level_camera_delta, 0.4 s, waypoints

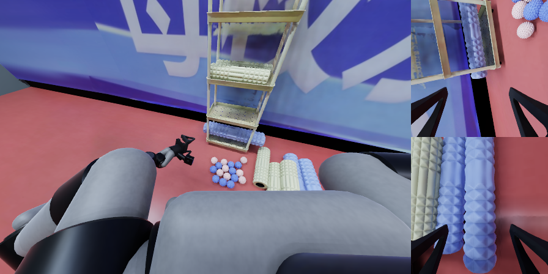R 633 603 100, -14 79 60, 89 37 -28, 89. L -81 510 427, 66 39 65, -27 92 -27, 90. Base. Camera 749, 0 72 70, 100 0 0

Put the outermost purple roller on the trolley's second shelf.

R493568556502500506501 L500500500500500500501
